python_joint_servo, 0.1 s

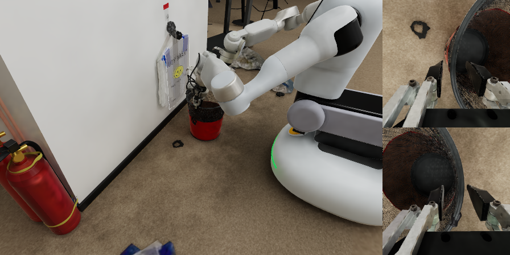R joints 0 54 -48 89 131 -32 61, 508 -94 249, 20 13 -97, 0 -99 -13, 37. L joints 1 -50 45 -91 -130 34 -64, 506 124 249, 20 -13 -97, 0 -99 13, 38. Camera 8 1025 983, 39 -65 -65, -86 -51 0
right.servo_j([0.003, 0.939, -0.841, 1.561, 2.284, -0.561, 1.068])
right.gripper.move(0.037)
left.servo_j([0.026, -0.876, 0.791, -1.589, -2.276, 0.596, -1.109])
left.gripper.move(0.038)

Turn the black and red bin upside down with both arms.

right.servo_j([0.032, 0.945, -0.898, 1.539, 2.278, -0.547, 1.029])
right.gripper.move(0.015)
left.servo_j([0.026, -0.889, 0.810, -1.568, -2.255, 0.586, -1.096])
left.gripper.move(0.015)
